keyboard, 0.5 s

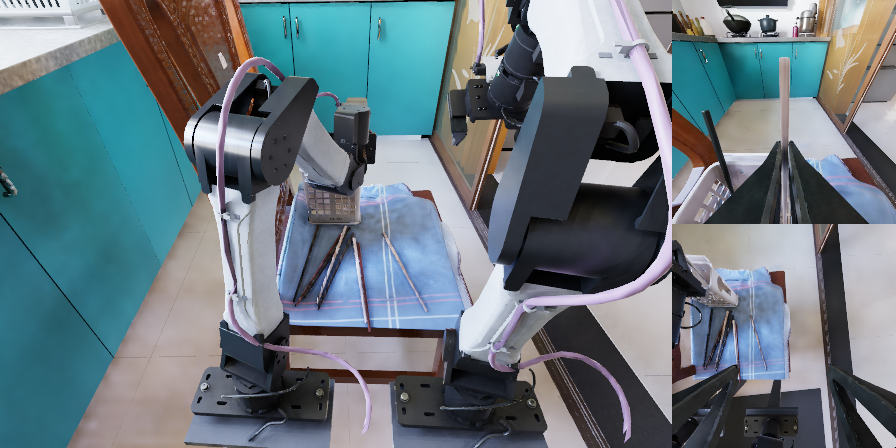R 227 233 504, 4 87 49, 100 -1 -6, 90. L 20 328 739, 3 14 99, 100 4 -3, 6. Camera 556, -3 62 79, 100 4 0

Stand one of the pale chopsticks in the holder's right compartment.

L> f13 s2 x6
